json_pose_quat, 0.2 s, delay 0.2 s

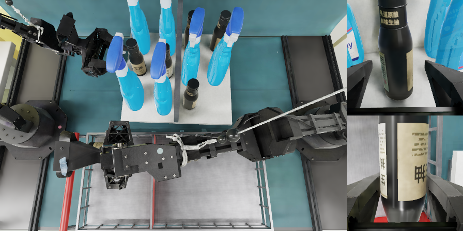R -83 162 145, 17 33 -93, 98 -2 18, 41. L 213 176 130, -20 -98 -1, -98 21 -3, 58. Camera -140 5 688, 28 1 -96, 0 -100 0
{"right": {"position": [-0.083, 0.162, 0.145], "rotation": [0.055, -0.691, -0.698, -0.181], "gripper": 0.041}, "left": {"position": [0.213, 0.176, 0.130], "rotation": [0.539, 0.439, -0.558, 0.453], "gripper": 0.058}}

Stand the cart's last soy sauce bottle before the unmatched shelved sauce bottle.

{"right": {"position": [-0.084, 0.162, 0.148], "rotation": [0.056, -0.685, -0.702, -0.186], "gripper": 0.000}, "left": {"position": [0.214, 0.176, 0.130]}}
